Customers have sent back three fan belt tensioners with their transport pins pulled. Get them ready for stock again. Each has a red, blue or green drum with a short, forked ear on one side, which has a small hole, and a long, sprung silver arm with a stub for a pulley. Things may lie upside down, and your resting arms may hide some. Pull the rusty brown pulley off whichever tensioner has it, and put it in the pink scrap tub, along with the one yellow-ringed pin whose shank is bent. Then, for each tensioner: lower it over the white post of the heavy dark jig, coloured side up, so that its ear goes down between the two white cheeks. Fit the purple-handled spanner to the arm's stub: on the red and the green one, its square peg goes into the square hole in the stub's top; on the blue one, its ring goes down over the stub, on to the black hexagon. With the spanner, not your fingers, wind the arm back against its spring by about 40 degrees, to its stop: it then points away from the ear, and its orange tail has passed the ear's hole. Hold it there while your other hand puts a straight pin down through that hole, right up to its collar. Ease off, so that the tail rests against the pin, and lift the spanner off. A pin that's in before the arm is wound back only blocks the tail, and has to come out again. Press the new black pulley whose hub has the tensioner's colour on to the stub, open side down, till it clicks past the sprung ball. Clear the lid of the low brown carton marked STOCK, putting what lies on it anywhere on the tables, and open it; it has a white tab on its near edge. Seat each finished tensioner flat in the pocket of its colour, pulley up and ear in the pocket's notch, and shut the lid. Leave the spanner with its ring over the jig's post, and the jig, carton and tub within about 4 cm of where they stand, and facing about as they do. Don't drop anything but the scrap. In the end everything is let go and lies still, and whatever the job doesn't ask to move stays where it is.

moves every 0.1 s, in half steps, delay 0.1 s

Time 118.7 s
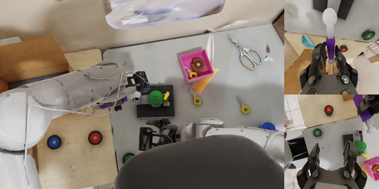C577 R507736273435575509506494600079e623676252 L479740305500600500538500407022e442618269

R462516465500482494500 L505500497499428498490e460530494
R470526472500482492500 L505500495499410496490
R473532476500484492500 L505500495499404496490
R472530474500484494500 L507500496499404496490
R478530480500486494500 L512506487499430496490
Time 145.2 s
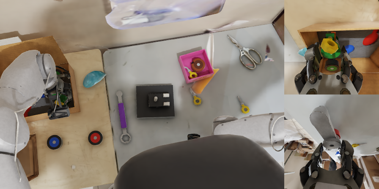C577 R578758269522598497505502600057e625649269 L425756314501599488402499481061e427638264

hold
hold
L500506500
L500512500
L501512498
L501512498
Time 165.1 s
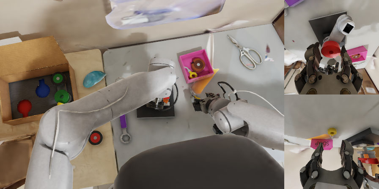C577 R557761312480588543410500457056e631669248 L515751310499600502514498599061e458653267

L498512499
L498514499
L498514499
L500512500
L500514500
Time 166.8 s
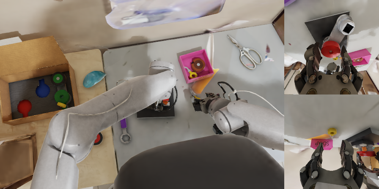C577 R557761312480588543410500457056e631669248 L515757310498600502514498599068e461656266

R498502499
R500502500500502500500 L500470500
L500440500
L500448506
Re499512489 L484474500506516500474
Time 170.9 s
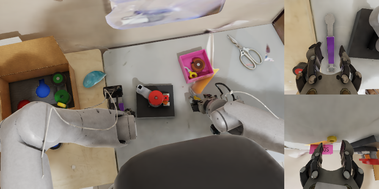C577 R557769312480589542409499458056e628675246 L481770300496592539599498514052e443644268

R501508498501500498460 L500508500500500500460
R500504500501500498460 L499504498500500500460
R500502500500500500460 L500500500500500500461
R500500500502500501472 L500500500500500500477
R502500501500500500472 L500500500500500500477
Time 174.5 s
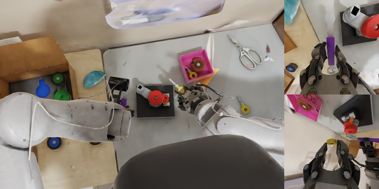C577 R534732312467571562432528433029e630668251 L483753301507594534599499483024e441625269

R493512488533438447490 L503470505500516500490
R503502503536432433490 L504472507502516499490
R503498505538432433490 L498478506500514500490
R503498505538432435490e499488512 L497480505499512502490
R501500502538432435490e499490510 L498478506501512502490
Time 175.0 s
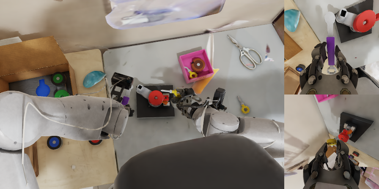C577 R532734309464568564500569427029e630665255 L484746302512594532595499470024e440619269

R503502503538432435490 L501480502500512500490
R500502500536432435490 L501480504500512500490
R499500502538432435490 L502482507502512501490
R496498501537430437490 L504484507502512501490
R498500501536430435490 L505488505499512502490
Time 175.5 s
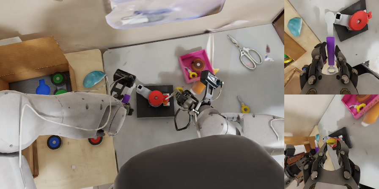C577 R534735309464567564576561479029e628660260 L485742303515594531591498460024e440614268

R497498503536430433490e485466535 L507488506499512502490
R497498503538430435490e479456542 L506486510502512501490
R498500501538432435490 L506486510502512501490e497492497
R487498503534458465490 L504498507502510501490
R470494505532482498490 L508508508
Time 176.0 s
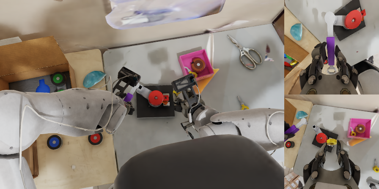C577 R534734310463566565589507544029e624651269 L487739304518594529586499450024e442611267

R470504494527492507490 L507514506500504500490
R474512489519494505490 L505512503
R480510491513496505490 L501510502500504500490
R486512496510496503490 L502510501
R493516496506498502490 L501508502
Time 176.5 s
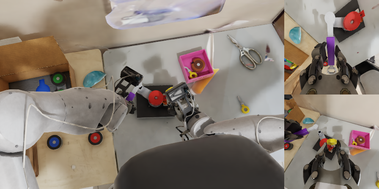C577 R528733311455550574586501551029e620656270 L489741305520594529585499447024e442613268

R493518496504498501490 L501508502500502500490
R493518496504498501490 L501506502
R492516498506498502490 L501506502502502501490
R494512498 L501506502
R495508497
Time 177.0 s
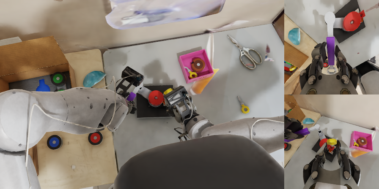C577 R527737311454546576585499552029e618660270 L489743305520593529584499446024e443615269

R496502499
hold
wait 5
L499508498500502500490
L497516497
L497512495
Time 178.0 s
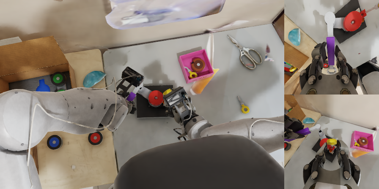C577 R527737310454546576585499553029e617661270 L489744305520593530584499445024e443615269

L499510496498502499490
L501512498
L499514498
L499512498
L500510500
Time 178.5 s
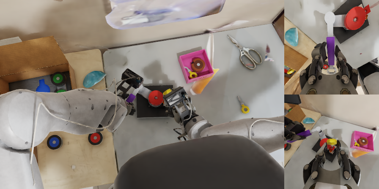C577 R527737310454546576585499553029e617661270 L489747305521594529583499444024e444618269

L502510501
L504510501
L502506499
hold
hold
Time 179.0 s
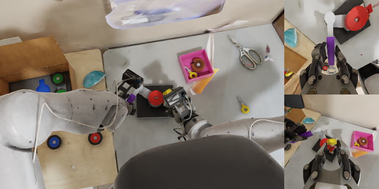C577 R527737310454546576585499553029e617661270 L489749305521594529583499444024e444620270

hold
L500508500
L500514500
L504510485499486502490
L507502473500470500490
L511500466498464499490
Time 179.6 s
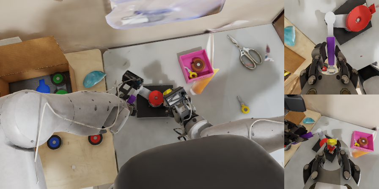C577 R527737310454546576585499553029e617661270 L490750304518593531587500450024e444622270

L511502459498464499490
L513502460498464499490
L515504458496464499490e476542496
L519504459494464498490e481548495
L521506460494464498490
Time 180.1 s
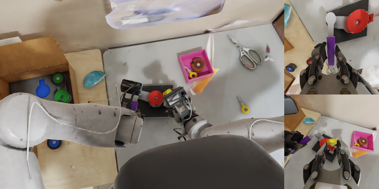C577 R527737310454546576585499553029e617661270 L493750297507593536598500481024e441629270

L514506471496478499490
L515506473496482499490
L518504472496478499490e522510504
L518504472494478498490e530502506
L511504480496490499490
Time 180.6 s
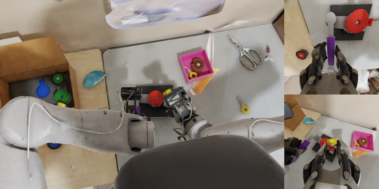C577 R527737310454546576585499553029e617661270 L497750292499593537600499504024e442636269

L511504482496490499490
L514504479496486499490e530494506
L516504479496486499490e537486508
L513502481498488501490
L513502481496486499490
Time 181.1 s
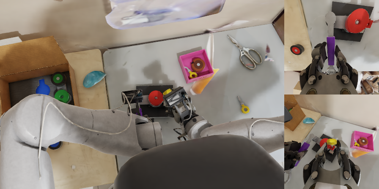C577 R527737310454546576585499553029e617661270 L499750290495593537599499515024e447635271

L511502482496492499490e518496503
L508502486e516490502
L503502488
L505502487
L505502487
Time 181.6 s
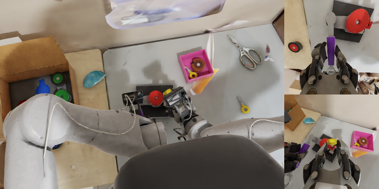C577 R527737310454546576585499553029e617661270 L500750289493593536598500520024e450635271

L505502487
L505502487
L505502487
R500506500 L505502487
R501512498 L505502487
R499510498 L505502487
R499510498 L505502487
R499512498 L505502487
R499512498 L505502487
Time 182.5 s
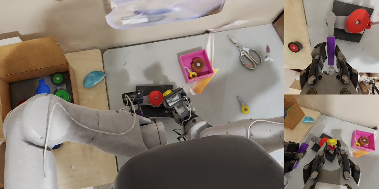C577 R527740310454546576585499552029e617662270 L500750289493593536598500520024e450635271

R499512498 L505502487
R498512499 L505502487
R500510500 L505502487
R500510500 L505502489
R500512500 L505502487
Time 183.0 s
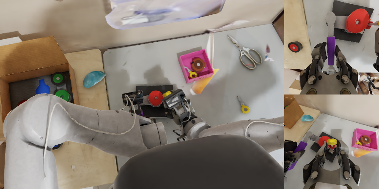C577 R527743310454546576585499552029e616664270 L500750289493593536598500520024e450635271

R499510498 L505502487
R498510499 L505502487
R498514499 L505502487
R500512500 L505502487
R500512500 L505502487
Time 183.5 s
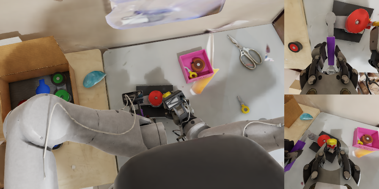C577 R527746310454546576585499552029e615666269 L500750289493593536598500520024e450635271

R500512500 L505502487
R498510499 L505502487
R498510499 L505502489
R498512499 L505502487
R500512500 L505502487
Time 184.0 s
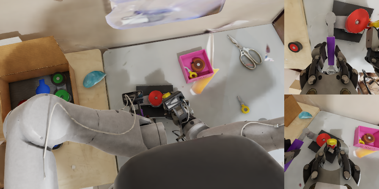C577 R527749310454546576585499553029e614667269 L500750289493593536598500520024e450635271

R500506500 L505502489
R500500500 L504502486
L504502486
L505502487
L505502487
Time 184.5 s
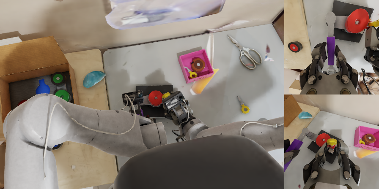C577 R526749310454545576585499553029e613668269 L500750289493593536598500520024e450634271

L505502487
R500500500500500500522 L496502493496512499490
R500500500500500500522 L488502499496522499490
R500500500500500500518 L485502502496524499490
L484502504496526499490e508460502
R514488477 L489488501498516499490e510460501
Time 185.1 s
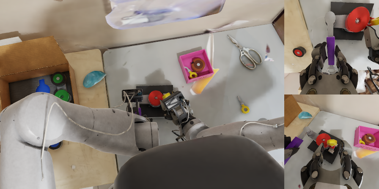C577 R526749310454545576585499553049e614667269 L497751291499593536600499505024e449631271

R529474454 L496474501
R524480463 L500480500
R534494482490508508530 L501478502
R546502491479516515530 L499472502
R554506489476520514519 L509480473496508501490
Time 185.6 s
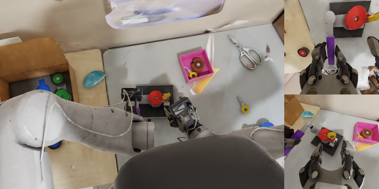C577 R532746303454548575587505550068e620665266 L496747290500594535600500500023e450624271

R553506489476520512500 L519496445491520502490e523482500
R535504493483514508500 L517502451494518500490e527486501
R539504494483516510500 L507512473490516499490
R546506489476520512500 L502524484483518495490
R557508488472524511500 L501528490479520494490
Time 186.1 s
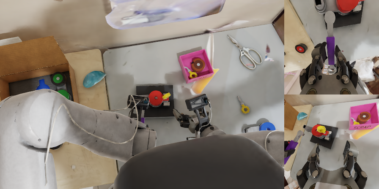C577 R542748300459558571591524533079e628661259 L500747281506596526599498486023e453621271

R556504490474526512500 L498530491477520494490
R557504488475526510500 L500530494479520493490
R557506488475526510500 L498532493479518493490
R554504489475528510500 L498520493492550498490
R554504489475528508500 L498508501510582503490e529490499
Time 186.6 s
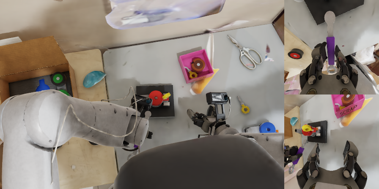C577 R555750296468571563593538504079e636656251 L501755278516599505593486465023e455622271

R554504489476530506500e524484463 L497500503515592506490e532486498
R556504490476530506500e522484464 L497498505513590505490
R555506487478530507500 L497498505515590504490
R557506488478532505500 L494498507515592504490e521490497
R555506487479532503500 L493498502515592506490e504496499
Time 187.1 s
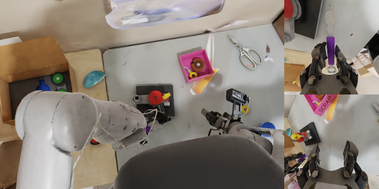C577 R568752292479583552586541470079e642651244 L501755278516599503534497406023e465619270

R554504489479532501500 L499498502514588504490
R554504491480534499500 L502498499514590504490
R555502494482534499500 L497498503515592504490e507496498
R555502494482534499500 L497512497499562498490e464522509
R559504495482534497500 L505526487482526489490
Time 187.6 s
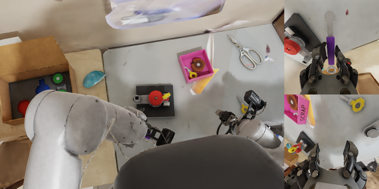C577 R580753287491592538572532438079e644647240 L501756278515599501454507412023e469618270

R557504496485534496500 L509532488479516486490
R559504495485536494500 L503534488479518486490e463556507
R557504494487536495500 L500528494486514490490e462550504
R557504494487536495500 L505520495490506491490
R558504492487536493500 L508516492490506491490
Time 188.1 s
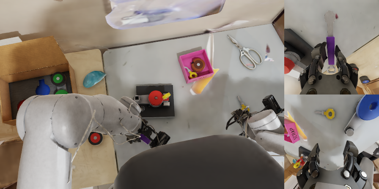C577 R593754284504597523548519414079e645645238 L502763275523596481439499421023e461629271

R559504495489536493500 L503516497491508494490
R557506494489536493500 L499524498493506494490
R560504493490536491500 L501528496495506495490e482542497
R558504492492536490500 L500530494e480542497
R558504492494536490500 L504528499
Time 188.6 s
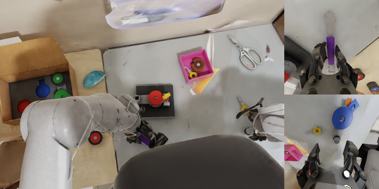C577 R606756281514599509518506402079e645645237 L502768274526593474434497425023e459637271

R536502497498520493500 L504516501
R533502498498518493500 L502506499500498500533
R535504495497524495500 L502500499500500500533
R536504495498522493500 L502500499500500500527
R524500496497512495500 L502500499498500499508e488506499
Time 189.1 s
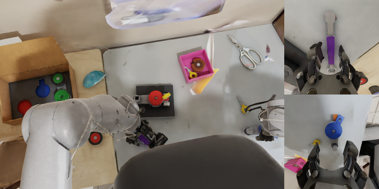C577 R614757280521598501497502400079e645644237 L503771274527593474434498425051e458641271

R519500497499510496500 Le486506498
R521502497499512496500
R524502496499512496500
R521502497499510496500
R520502495499510496500
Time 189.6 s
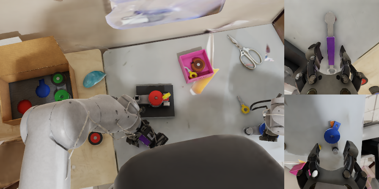C577 R618757279523597498487501401079e645644237 L503771274527593473434497425055e457641270

R519502497499510496500
R518502496499508496500
R513500497
R507500498
R504500499
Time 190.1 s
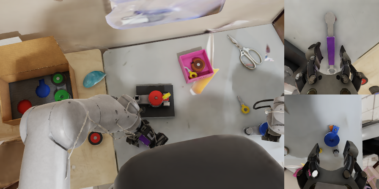C577 R621758278525597496481501402079e645644237 L503771274527593473434497425055e456641270

R504500499
R504500499
R504500499
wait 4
R502520501 L500472500
R502542501500502500500 L500444500
R497544497 L472450505505496505525
R495534497 L442474508510492511525
R496528499 L425486501511492515515e455468499
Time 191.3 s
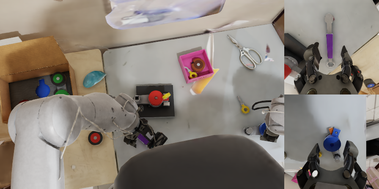C577 R622764278526597496479501402079e644647240 L499764274525594476436497423071e454633271

R498518499 L452490500506494510500e468482498
R496512499 L459490500504494507500
R496510499 L443488504510492511500
R496510499 L423488503511492513500
R498506499 L452492500504496507500
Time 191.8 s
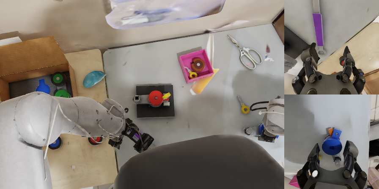C577 R622768278526597496479501402079e643649241 L484762275516598485441497419079e446627271

R496504499499498502460 L459496500504496507500e474492495
R496502499499498502460 L452496502508494510500e471490492
R498502499498500499460 L446496500508492510500
R498500499498500499460 L444496502508492510500
R498502499500498500460 L444496500508494508500
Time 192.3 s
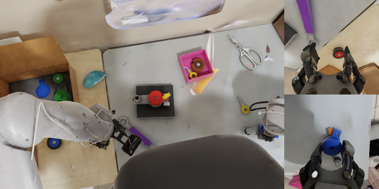C577 R622768279525597495479501402061e643649242 L472761275508599491446497416079e440624269

R498502499500500500460 L452498500506494508500
L461498500504496507500
L479498501
R498492499 L484498500501498502500e485500496
R498484499 L481500501503498503500e485500496
